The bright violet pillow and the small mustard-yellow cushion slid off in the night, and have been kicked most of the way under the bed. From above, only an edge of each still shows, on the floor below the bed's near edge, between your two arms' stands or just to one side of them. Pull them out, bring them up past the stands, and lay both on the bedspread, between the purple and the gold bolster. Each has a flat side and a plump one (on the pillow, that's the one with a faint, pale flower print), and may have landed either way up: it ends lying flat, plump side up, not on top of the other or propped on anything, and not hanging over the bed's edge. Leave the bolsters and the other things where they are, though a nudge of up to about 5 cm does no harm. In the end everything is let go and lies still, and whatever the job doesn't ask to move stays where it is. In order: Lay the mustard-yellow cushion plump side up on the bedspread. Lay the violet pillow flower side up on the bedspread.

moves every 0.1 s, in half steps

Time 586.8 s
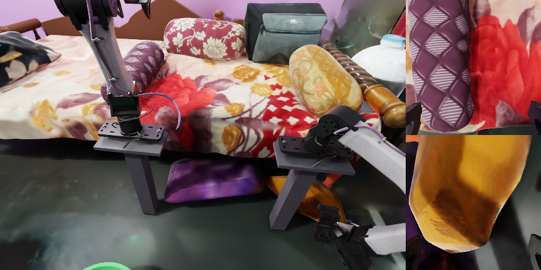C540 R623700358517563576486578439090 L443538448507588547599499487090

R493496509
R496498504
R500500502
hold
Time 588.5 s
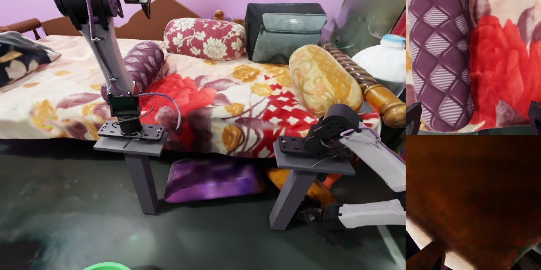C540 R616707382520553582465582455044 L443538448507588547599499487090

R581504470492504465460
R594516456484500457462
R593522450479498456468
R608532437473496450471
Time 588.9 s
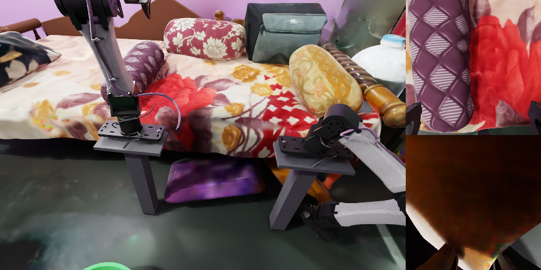C540 R613704386521548585461584463028 L443538448507588547599499487090

R606534435471496453473
R600532440471496455473
R600530440471496455473
R600532440471496455490
R600532440471496455490
R600532438471496455490
R600532438471496455490
R600532440471496455490
R605522423466498463490
R609512407461498472490
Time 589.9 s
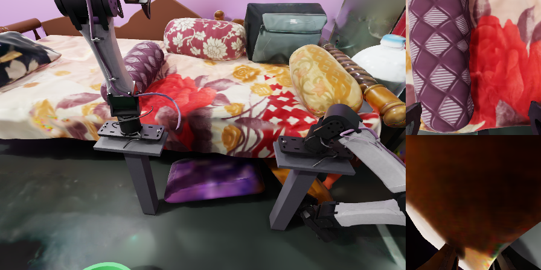C540 R614703386521548585460584463027 L443538448507588547599499487090

R618498379452502483490
R628488354445504492490
R638484335438508498476
R641484325436514504478
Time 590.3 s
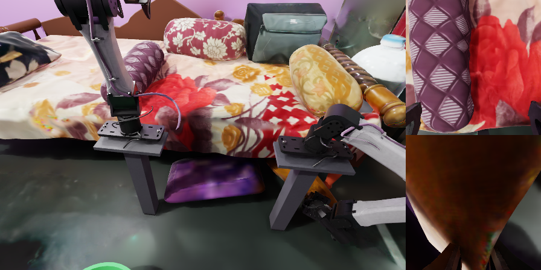C540 R621694377517555581455578456021 L443538448507588547599499487090

R647480320435522509479
R643476323435528515480
R632470334440534518480
R625466343442540520490
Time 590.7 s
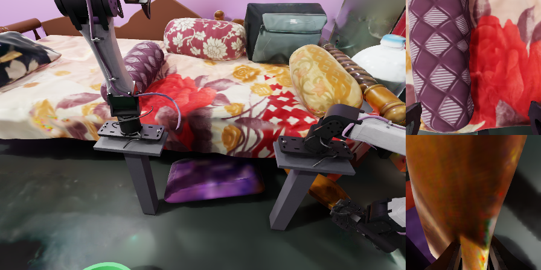C540 R639686359521570568444566450020 L443538448507588547599499487090

R624458353446544520490
R627452361450546519490
R629444364451550515490
R628436374455552511490
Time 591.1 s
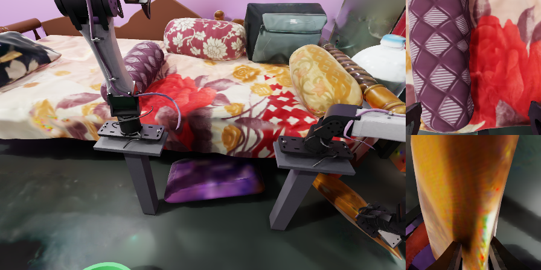C540 R651678346522582553427550454019 L443538448507588547599499487090

R617438388460548506490
R609438405468542499490
R585454429477530494490
R563464451483520492490
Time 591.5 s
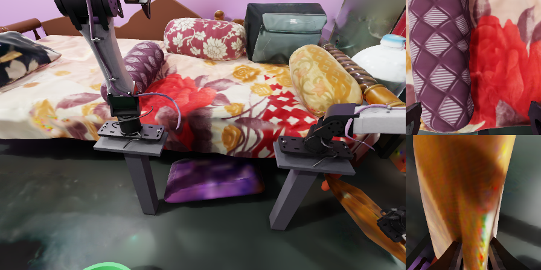C540 R660673336524589539417539461018 L443538448507588547599499487090

R551472465489512489490
R549472469489508489490
R549472469489506487490
R549472469489504487490
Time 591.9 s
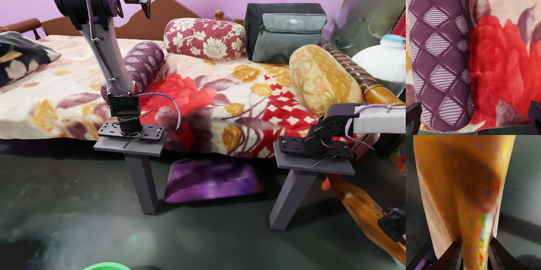C540 R661673335524590537415537464018 L443538448507588547599499487090

R545474469489502487490
R542478476491502487490
R531484487497500488490
R518492496499500492490
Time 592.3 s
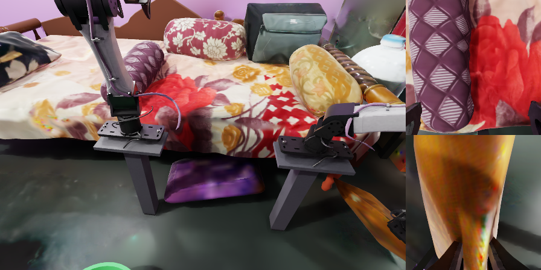C540 R666670331528591532416539463018 L443538448507588547599499487090

R506498503
R501500508
R499500508
R499500508
R499500506
R499500506
R496500504
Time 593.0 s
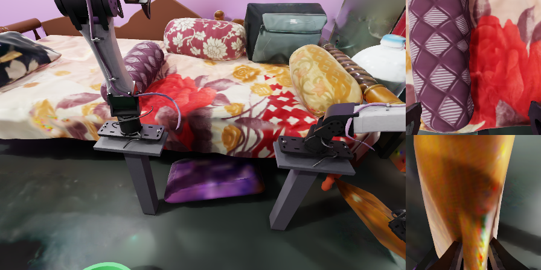C540 R666670331529590532416540463018 L443538448507588547599499487090

R496500504
R496502504
hold
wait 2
R523488490498510502490
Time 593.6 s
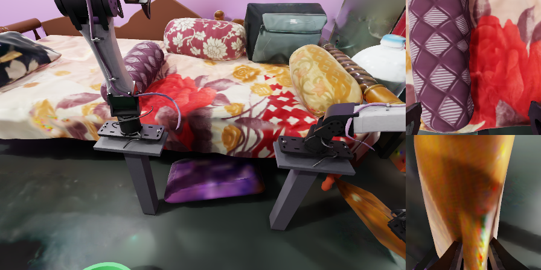C540 R666670332529590533416540463018 L443538448507588547599499487090

R548474481494520503490
R586442473490536503490
R617412464486548501490
R628384469486552499490
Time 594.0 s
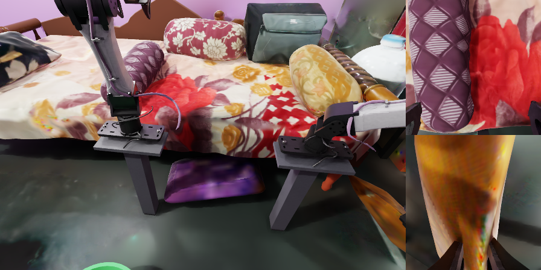C540 R677663332532591528412539474017 L443538448507588547599499487090

R624370477490554499490
R597364502496548500490
R573366523500540502490
R551368545502528504490
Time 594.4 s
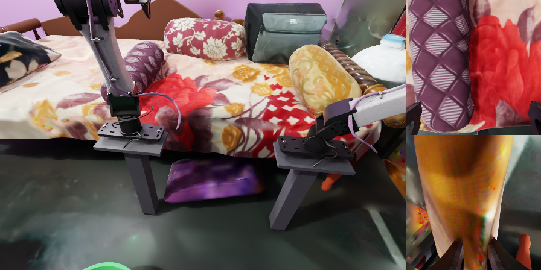C540 R693642335539590521410541490017 L443538448507588547599499487090

R542366558504518502490
R533362567506510497490
R529358569505504493490
R526356576507498489490
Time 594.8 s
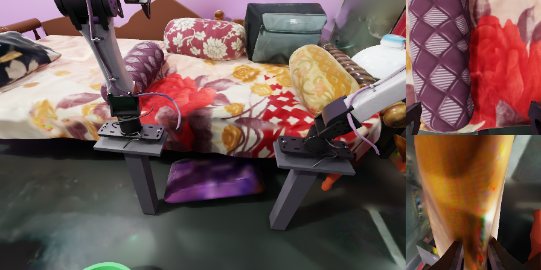C540 R697622349539589525409542493017 L443538448507588547599499487090

R520358582509494487490
R517360589511490485490
R515358593512488483490
R517354593514486478490
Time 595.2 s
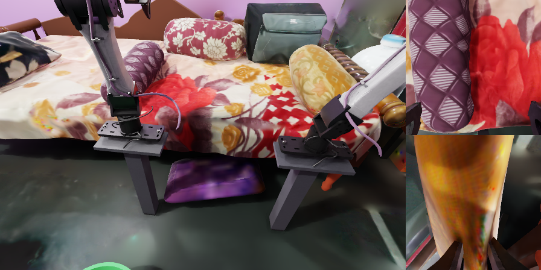C540 R697604365540585534412546489017 L443538448507588547599499487090

R521348592514486476490
R525340592515486472490
R526336594515486468490
R518336597517484466490
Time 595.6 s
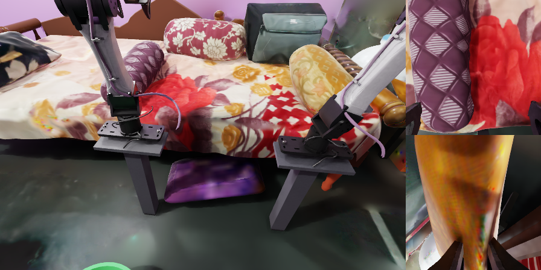C540 R697585381543578545417554485017 L443538448507588547599499487090

R512336599517482466490
R502338602519478466490
R497338605519476466490
R485342610518472464490
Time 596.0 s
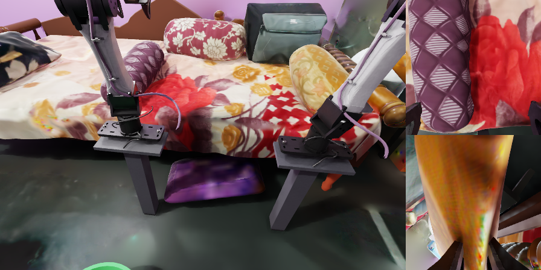C540 R693567398543570557425563480017 L443538448507588547599499487090

R473346613518468464490
R460354617518462464490
R450362618518460464490
R437372617516456464490
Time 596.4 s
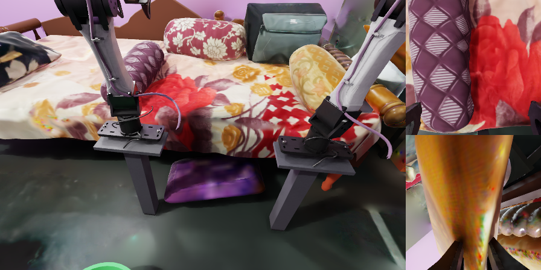C540 R684553417535562570434570472017 L443538448507588547599499487090

R427378616516452464490
R417386615516448464490
R409392614518446464490
R401404611518444464490
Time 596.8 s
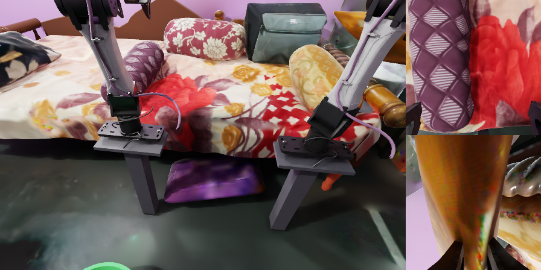C540 R668544436517556581448575459017 L443538448507588547599499487090

R396410607521444466490
R392418605523444466490
R390422602523444468490
R386428600525444469490
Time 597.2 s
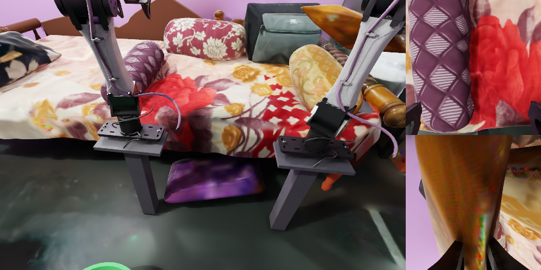C540 R647541452494552585465579449017 L443538448507588547599499487090

R383434598525444471490
R381446596526444475490
R383460596526444477490
R383478594524446481490
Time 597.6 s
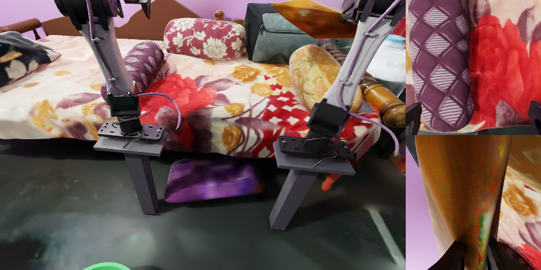C540 R624538466470548583484583446017 L443538448507588547599499487090

R385490594522448484490
R383498590522450484490
R383496590527450485490
R378498585529450485490
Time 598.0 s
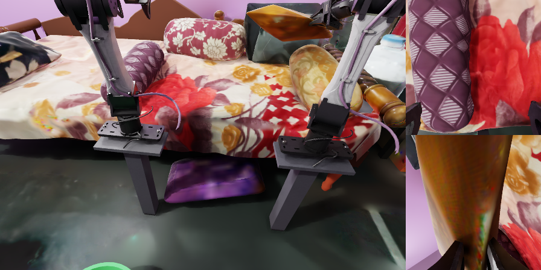C540 R601545476449548571500583444017 L443538448507588547599499487090

R378500583529450487490
R375506579531452489490
R373510575531452491490
R370516569531454493490
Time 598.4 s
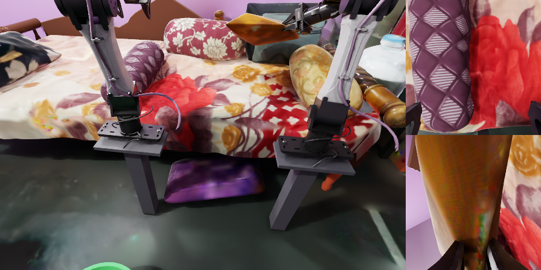C540 R579553485433547557514584448017 L443538448507588547599499487090

R368518568532456495490
R366518564534456497490
R363518560534456499490
R361516554534458501490
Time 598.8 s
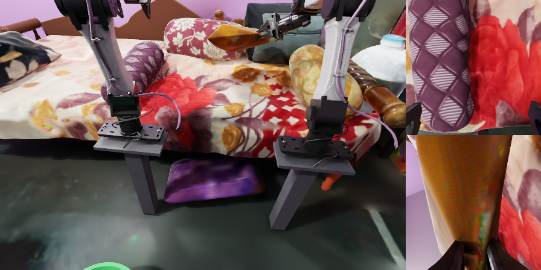C540 R555562490422546541526585455017 L443538448507588547599499487090

R358518549534458503490
R356518543537460506490
R353520539537460508490
R353520533537462510490
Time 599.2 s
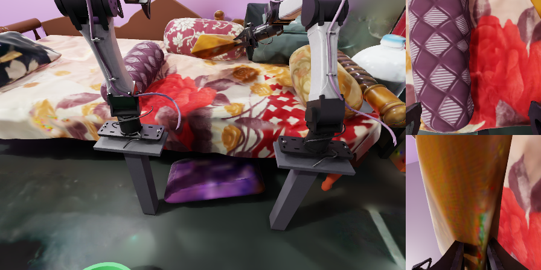C540 R531571493414543527533588465017 L443538448507588547599499487090

R352520531537462512490
R362516524538466514490
R369512521538468514490
R399502518536474514490
